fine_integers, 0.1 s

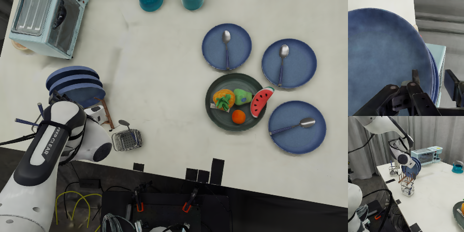R 607 342 217, 61 71 -34, 18 30 94, 37. Camera 421 -205 926, 13 15 -98, -2 -99 -15
60693,34170,21736,7247,21523,14668,3670

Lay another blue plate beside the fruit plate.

60770,34555,21543,7341,21561,14706,2006
